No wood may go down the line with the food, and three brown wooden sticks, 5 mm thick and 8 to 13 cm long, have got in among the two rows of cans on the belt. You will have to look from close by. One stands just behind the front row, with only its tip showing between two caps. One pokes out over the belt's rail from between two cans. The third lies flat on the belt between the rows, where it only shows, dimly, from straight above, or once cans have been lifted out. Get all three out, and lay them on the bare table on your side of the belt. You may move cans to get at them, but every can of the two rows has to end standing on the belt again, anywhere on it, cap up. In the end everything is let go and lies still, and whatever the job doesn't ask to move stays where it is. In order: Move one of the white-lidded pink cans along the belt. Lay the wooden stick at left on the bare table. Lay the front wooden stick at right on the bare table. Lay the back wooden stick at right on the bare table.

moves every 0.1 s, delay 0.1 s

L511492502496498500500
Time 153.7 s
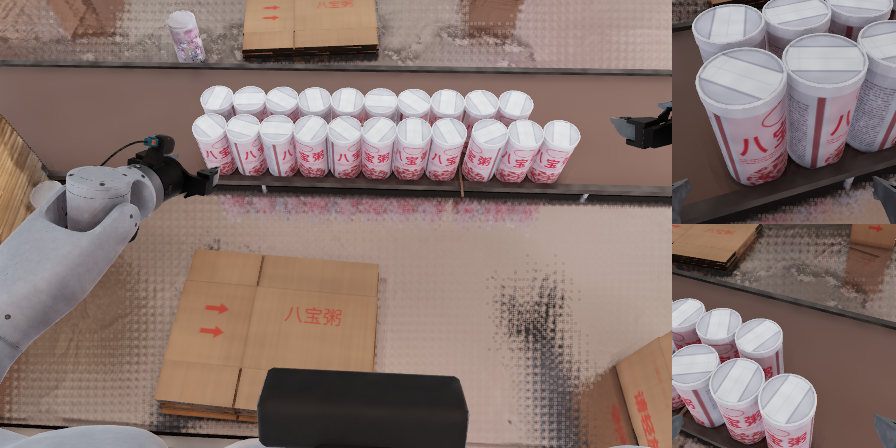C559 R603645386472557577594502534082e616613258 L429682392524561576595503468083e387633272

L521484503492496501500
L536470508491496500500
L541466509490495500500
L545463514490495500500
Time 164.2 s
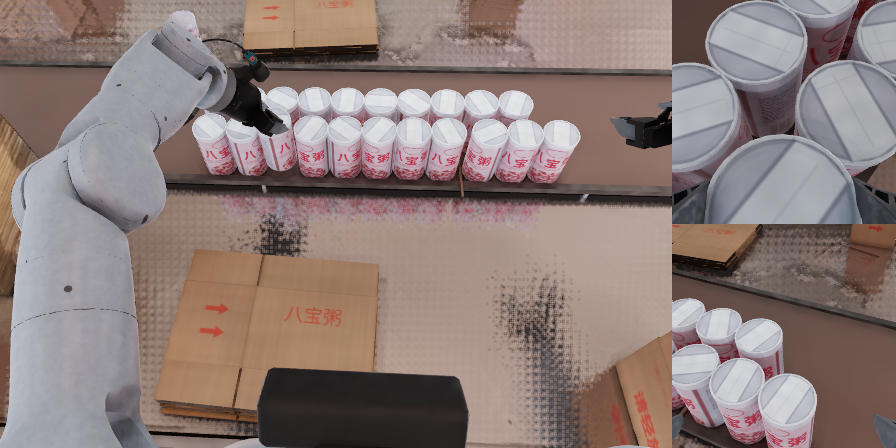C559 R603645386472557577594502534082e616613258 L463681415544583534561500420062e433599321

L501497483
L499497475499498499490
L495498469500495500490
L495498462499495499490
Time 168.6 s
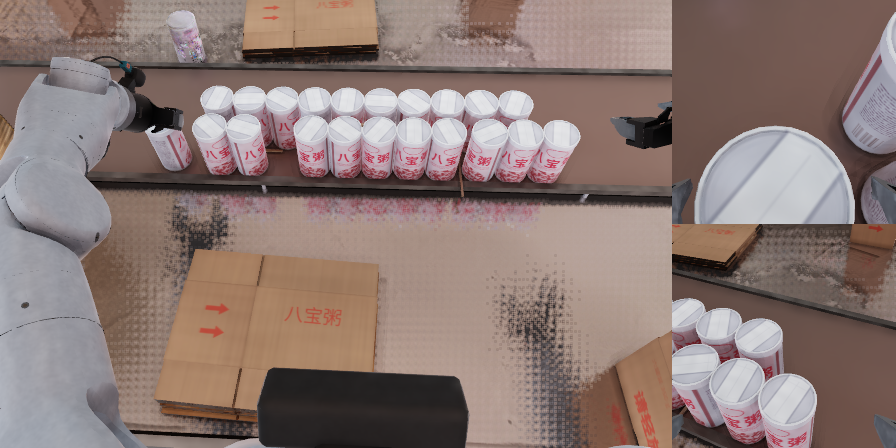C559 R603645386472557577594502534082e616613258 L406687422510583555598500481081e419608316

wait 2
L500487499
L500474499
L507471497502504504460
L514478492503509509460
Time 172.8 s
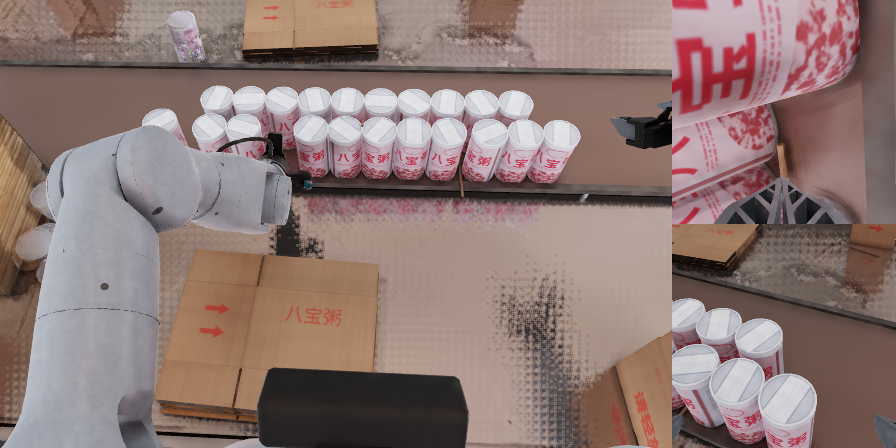C559 R603645386472557577594502534082e616613258 L460705414500560580486579440000e443600322

hold
hold
hold
L499504507500501501500
L498508514
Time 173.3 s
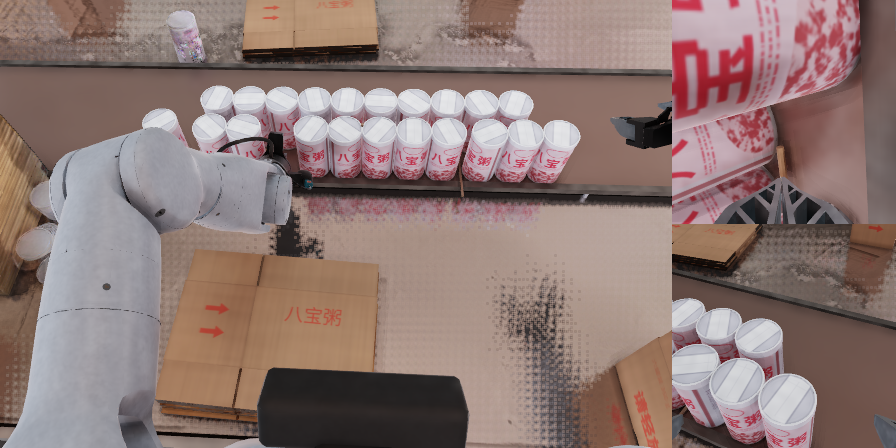C559 R603645386472557577594502534082e616613258 L460705415500561580485579440000e444602322

L497509517500500502500
L497509517
L498509517
L496509517500500502500
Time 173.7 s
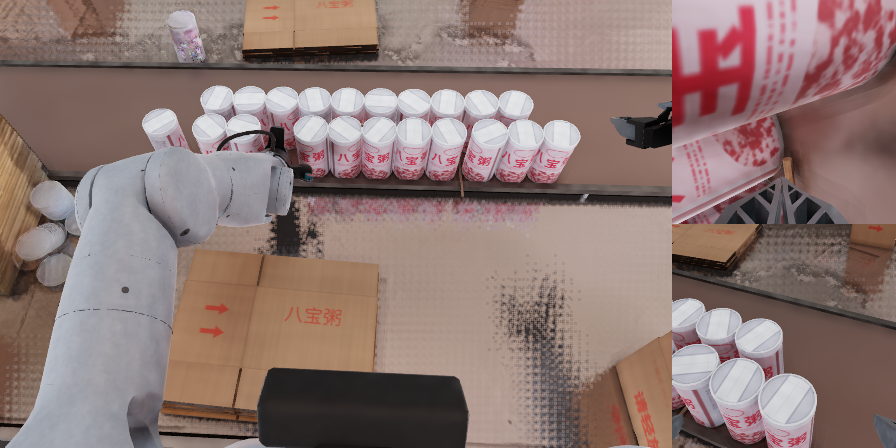C559 R603645386472557577594502534082e616613258 L460709422499561579484578440000e446609322

L497509512
L499509508
L500509504
L500508502
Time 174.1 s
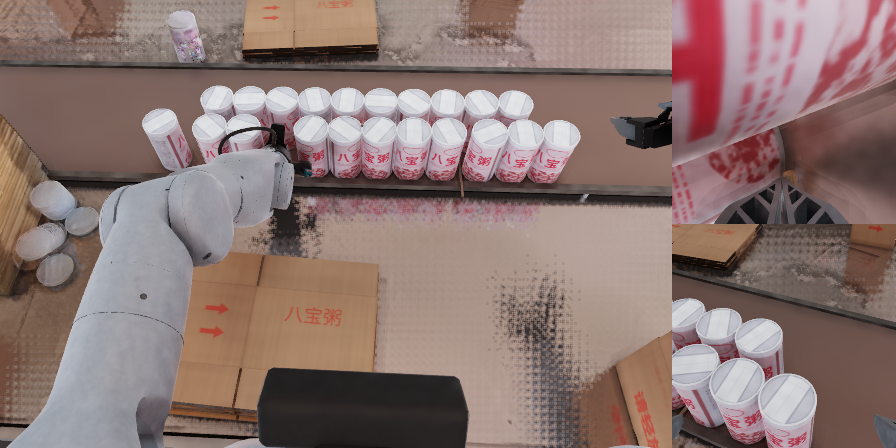C559 R603645386472557577594502534082e616613258 L459712426498561579483578440000e449616321

L500505500
L500504498
L503504494499500498500
L505504490498499495500
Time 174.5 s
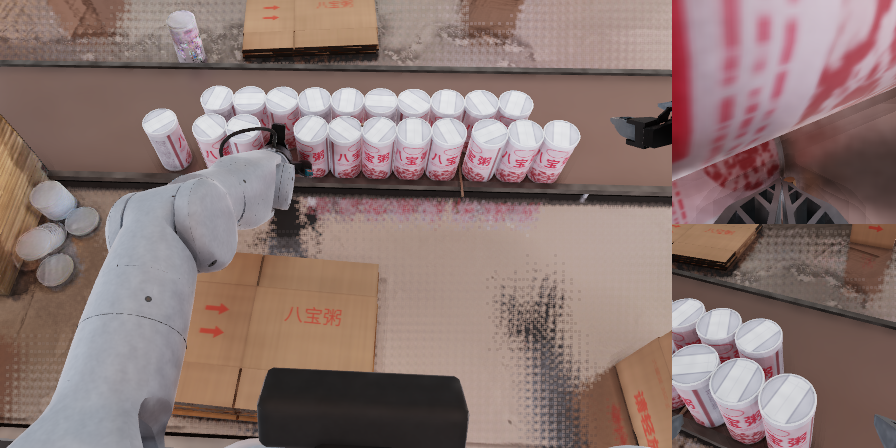C559 R603645386472557577594502534082e616613258 L459713427498560580483579441000e449618321

L506504488498499494500
L507503488498499494500
L507503488497499495500
L507503488498500495500
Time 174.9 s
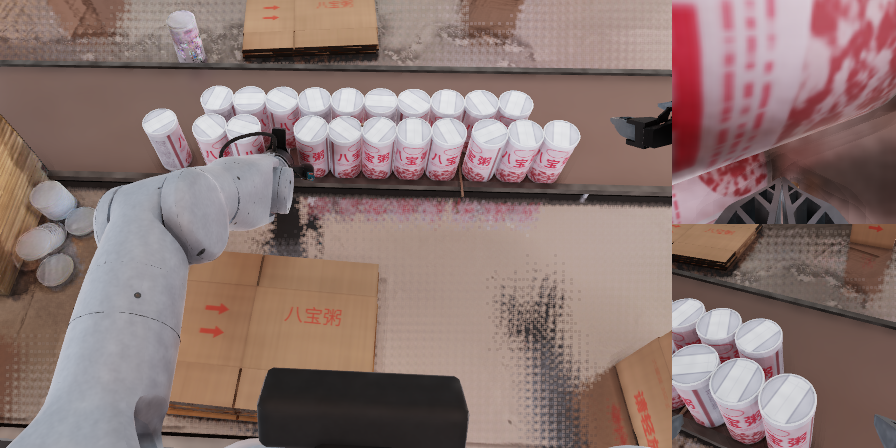C559 R603645386472557577594502534082e616613258 L461713423502561579489579439000e447615321

L506503488498500495500
L505503488498499496500
L507503488498499497500
L507503488498500497500
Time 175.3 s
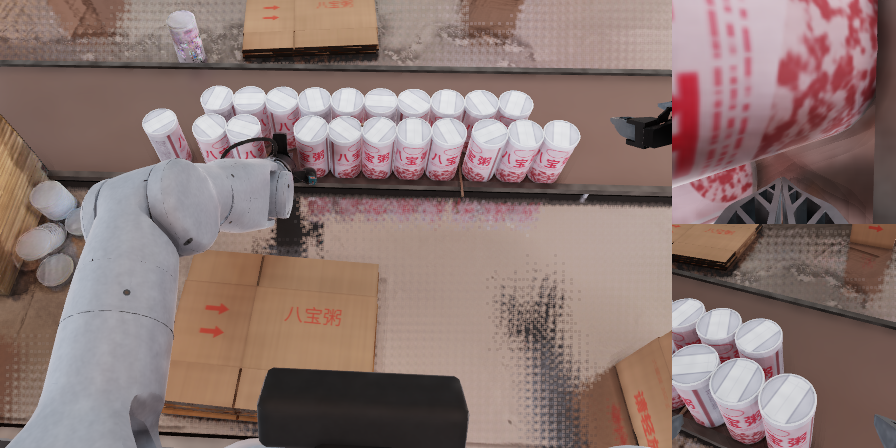C559 R603645386472557577594502534082e616613258 L464713420505562578493578438000e445612322

L504502492e493498500
L501502496e494501499
L500496498498500499500
L499489498496502500500
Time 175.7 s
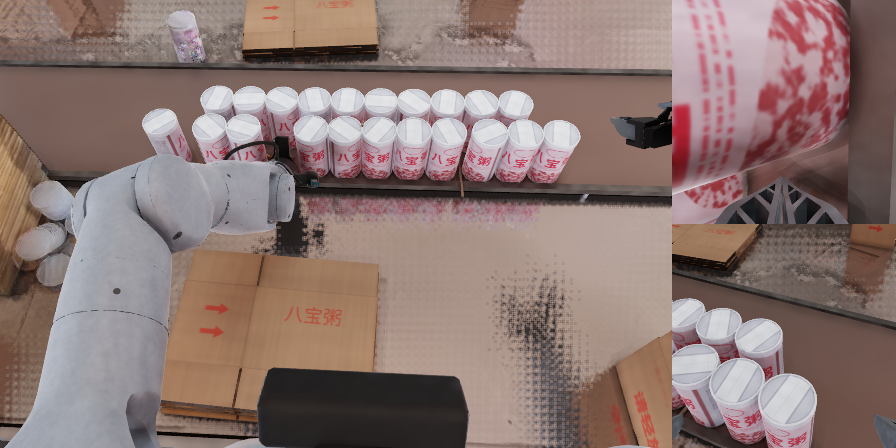C559 R603645386472557577594502534082e616613258 L465713417507563577494577437000e443610322

L498487499491506502516
L496488501488508503516
L494487503487509504512
L495488503487509504500
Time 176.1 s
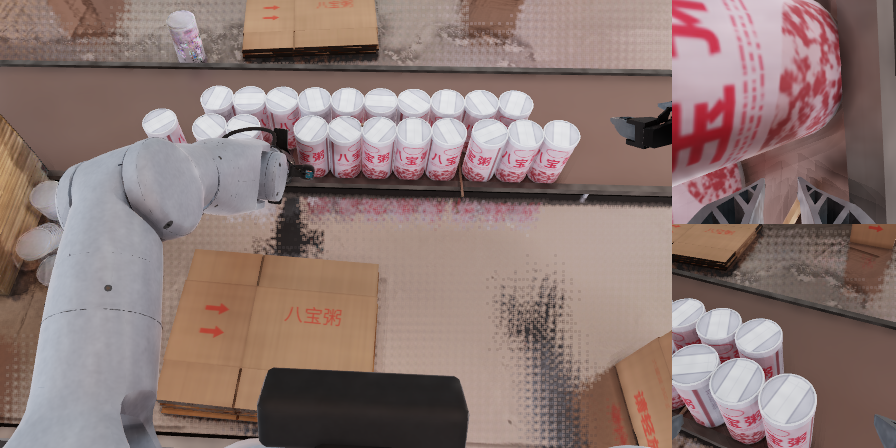C559 R603645386472557577594502534082e616613258 L464711415511575565486566426015e443605322

L496488504488509504500
L496489503488509504500
L497493503493505502500
L498497503
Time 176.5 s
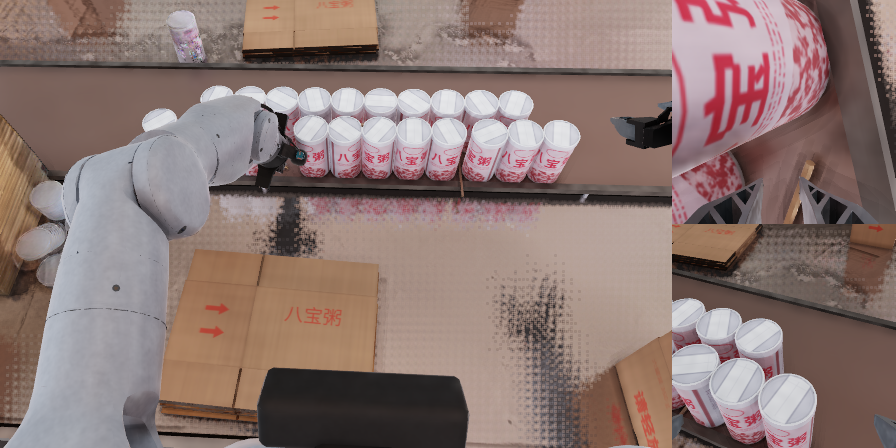C559 R603645386472557577594502534082e616613258 L463707416514587548472550418016e445604322

hold
hold
hold
L499505499502507501500
L498509498504514502500
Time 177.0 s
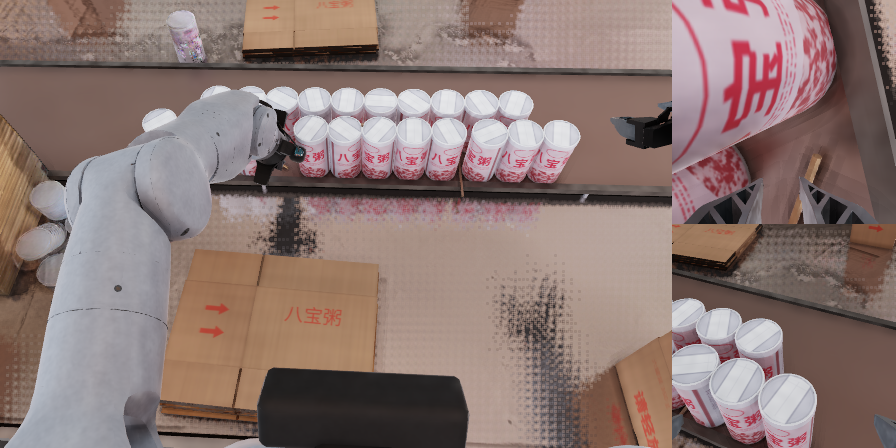C559 R603645386472557577594502534082e616613258 L463706416515586548470550419016e445605322

L494513496504513502500
L494511497503510501500
L495509497501508501500
L496507500501504501500
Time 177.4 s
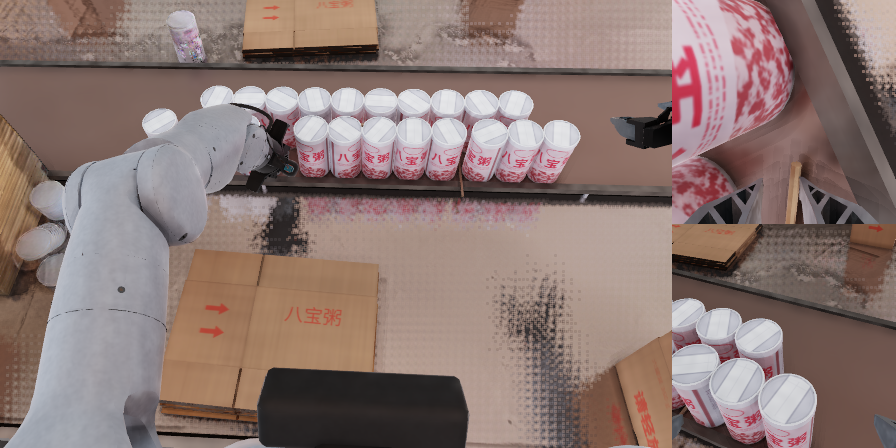C559 R603645386472557577594502534082e616613258 L462711415522584549455553428016e443607322

L498506501
L499507500
L500507501
L500506499
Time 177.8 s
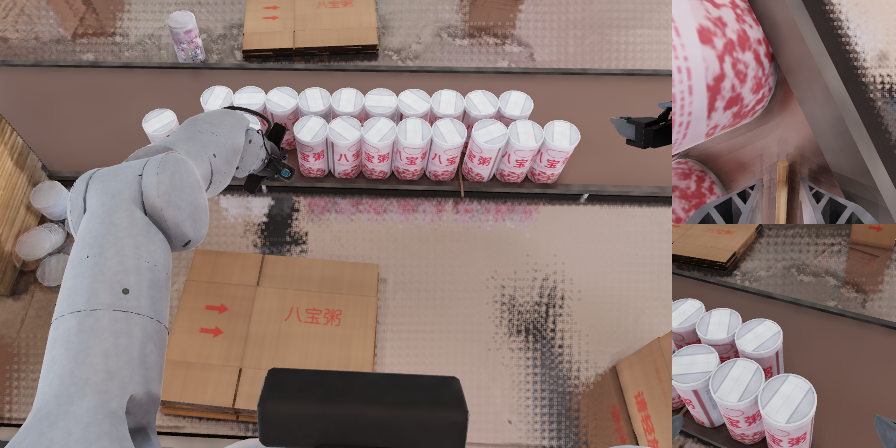C559 R603645386472557577594502534082e616613258 L462712416523584550453554430016e443610322

L501505497
L501505496
L501505496
L501505495
L501505495
L501505495
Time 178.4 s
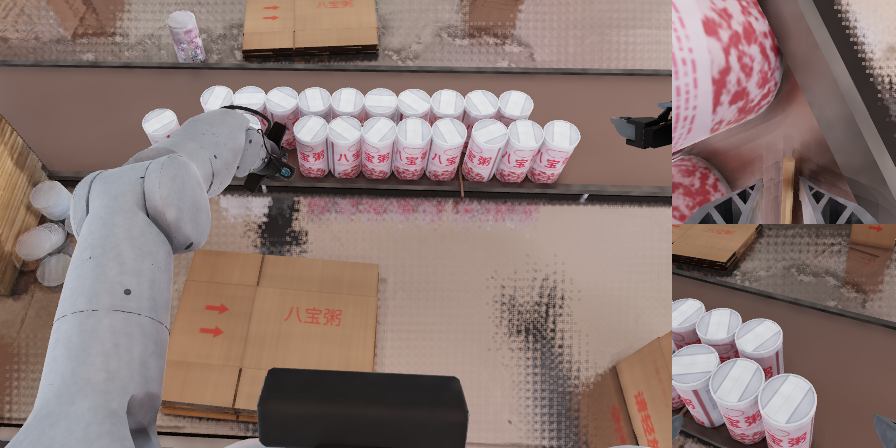C559 R603645386472557577594502534082e616613258 L461712417523583550453555431016e444611322

L501505496
L501505496499500500495
L501505495499500500495
L501505496499500500493
L501504496499500500495
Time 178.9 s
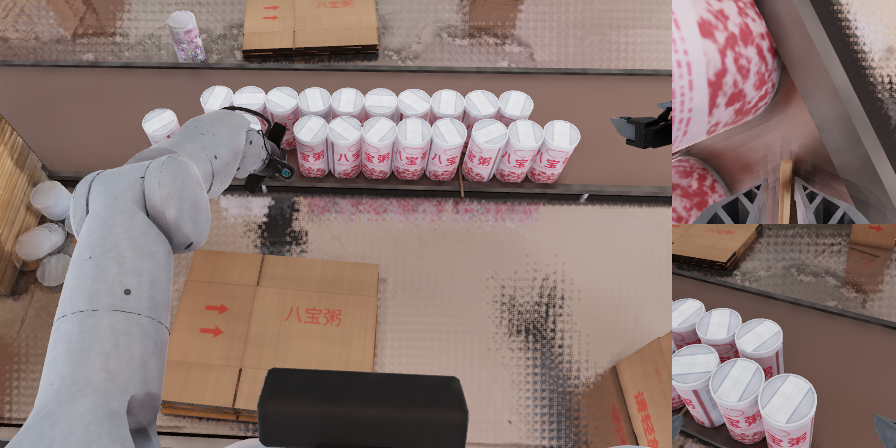C559 R603645386472557577594502534082e616613258 L461713416523584550453554430010e444610322

L500503497499500500495
L500502498
L500502498
L500502498
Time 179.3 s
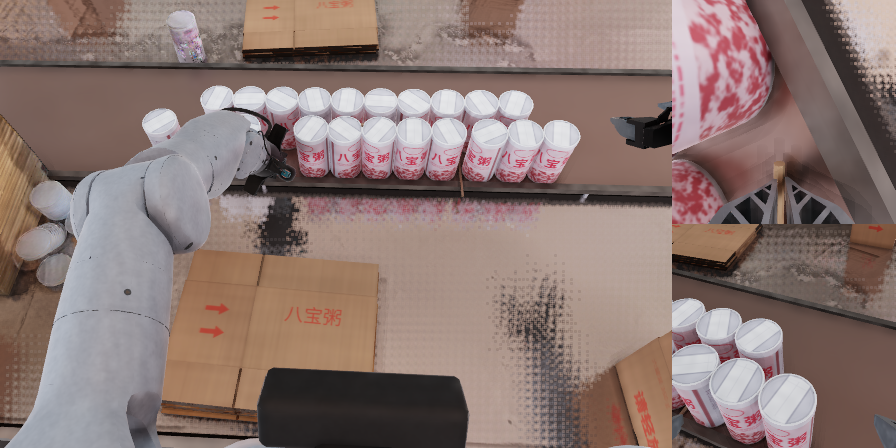C559 R603645386472557577594502534082e616613258 L462713416523584550453554430003e444610322

L500502498
L501499498500501499505
L502496499501502499500
L502493499502503499500
L501491501502502499500
L501487503503503498500
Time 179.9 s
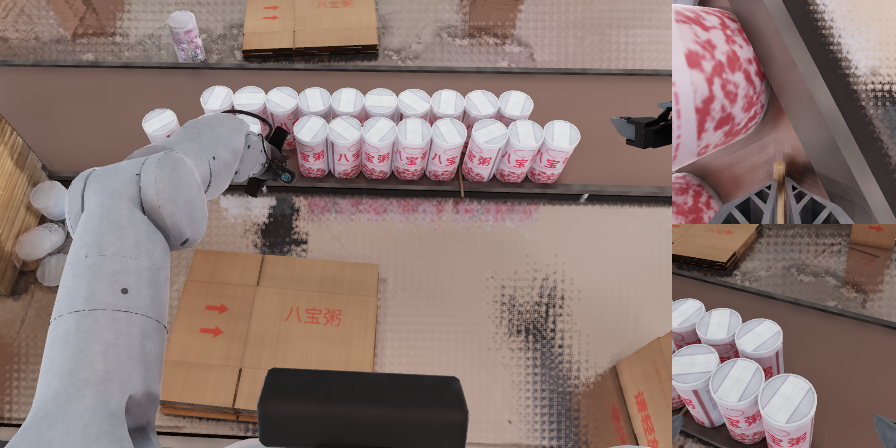C559 R603645386472557577594502534082e616613258 L463713414526583549452555432003e443609322

L503486504504505498500
L502486503504505498500
L503485502504506497500
L501489503503503499500
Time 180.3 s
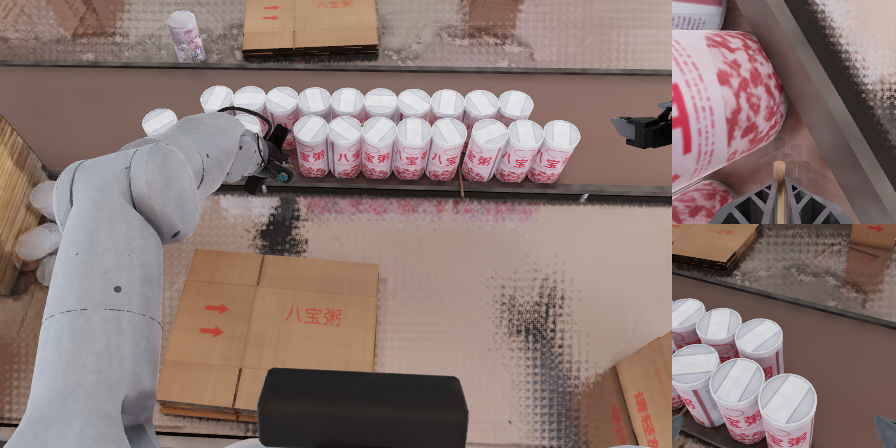C559 R603645386472557577594502534082e616613258 L465709414532580550449559438003e442606322

L498493504
L499495504
L499495505
L499495505
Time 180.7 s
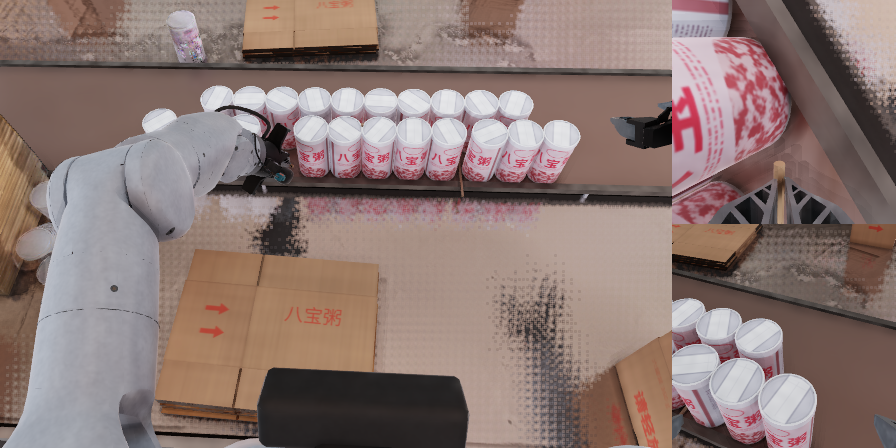C559 R603645386472557577594502534082e616613258 L465708413533580550448560439003e441604322

L500495504
L500496503
L500498502
hold
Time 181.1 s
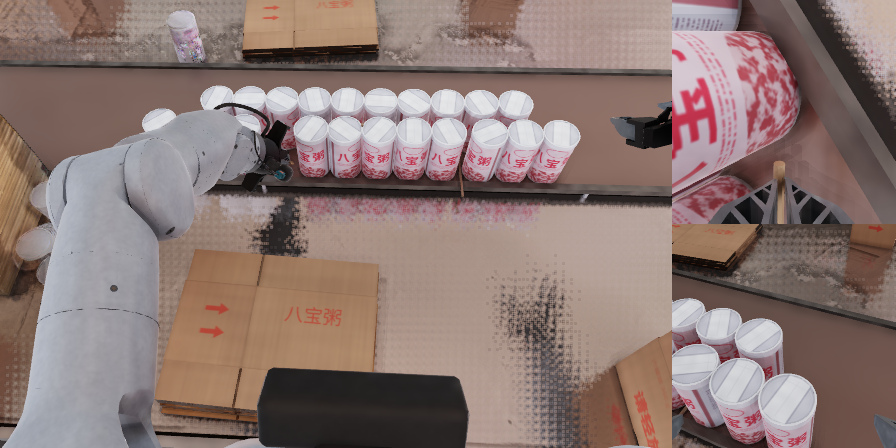C559 R603645386472557577594502534082e616613258 L465707414533579551448561440003e441604322

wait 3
L501498494501508498500
L503497488503516496500
L497498480502515497500
L497498474501514498500
